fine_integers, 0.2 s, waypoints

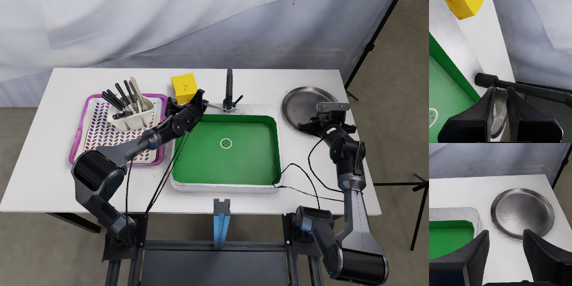R 285 -340 263, 79 -7 -61, -8 -100 1, 39. L 402 31 195, 76 -43 -49, 39 -30 87, 14. Camera -170 3 974, 47 -1 -88, -2 -100 0
28482,-33951,26313,27777,-1040,13660,3941,40213,3146,19485,18992,10179,6745,1412

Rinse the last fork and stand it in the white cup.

28485,-33952,26323,27768,-1039,13673,4050,42068,6041,21359,20467,8894,7130,0
